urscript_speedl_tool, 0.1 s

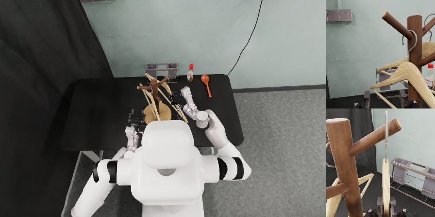R 25 949 647, -62 17 77, 78 0 63, 12. L -168 981 544, 12 -19 97, 99 1 -12, 51. Camera 1216, -2 87 50, 100 2 0

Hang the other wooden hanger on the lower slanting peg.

speedl(in_tool([0.082, 0.159, -0.055, 0.00, 0.15, 0.05]), a=5) # right
rq_move(255) # right
speedl(in_tool([0.000, 0.000, 0.000, 0.00, 0.00, 0.00]), a=5) # left
rq_move(75) # left
